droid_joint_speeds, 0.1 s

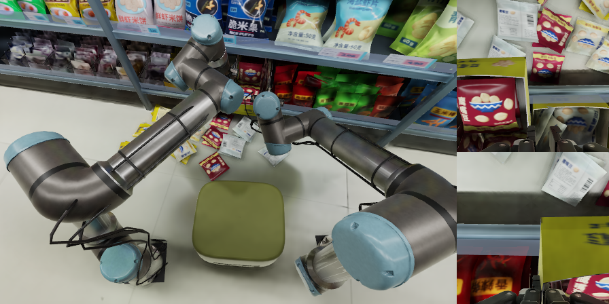R joints 110 -83 111 -157 -114 27, 578 -145 277, 68 -18 -71, 26 97 0, 4. L joints 45 -75 75 -111 -79 -27, 617 32 360, 38 -11 -92, 27 96 0, 18. Camera -39 23 1003, 46 0 -89, -4 -100 -2

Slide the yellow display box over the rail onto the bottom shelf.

[-0.06, 0.10, -0.11, -0.01, 0.04, -0.05, 0.96, 0.00, 0.00, 0.00, 0.00, 0.00, 0.00, 0.80]
